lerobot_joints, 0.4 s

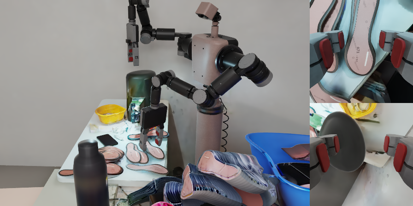R joints 1 66 -123 79 76 -147 -134, 344 -487 391, 0 0 -100, 0 -100 0, 106. L joints -132 -108 148 -66 -32 91 13, 415 81 36, 2 -21 -98, -98 -21 3, 85. Camera 945 1617 889, -32 -88 -34, -94 34 0
{"right_j1.pos": 1.5, "right_j2.pos": 65.9, "right_j3.pos": -122.6, "right_j4.pos": 79.0, "right_j5.pos": 75.7, "right_j6.pos": -146.8, "right_j7.pos": -133.5, "right_grip.pos": 100, "left_j1.pos": -132.1, "left_j2.pos": -107.9, "left_j3.pos": 147.6, "left_j4.pos": -66.0, "left_j5.pos": -32.1, "left_j6.pos": 91.3, "left_j7.pos": 13.3, "left_grip.pos": 80}

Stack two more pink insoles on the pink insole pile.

{"right_j1.pos": 1.5, "right_j2.pos": 65.9, "right_j3.pos": -122.6, "right_j4.pos": 79.0, "right_j5.pos": 75.7, "right_j6.pos": -146.8, "right_j7.pos": -133.5, "right_grip.pos": 100, "left_j1.pos": -131.9, "left_j2.pos": -107.5, "left_j3.pos": 147.4, "left_j4.pos": -66.3, "left_j5.pos": -32.0, "left_j6.pos": 91.3, "left_j7.pos": 12.9, "left_grip.pos": 82}
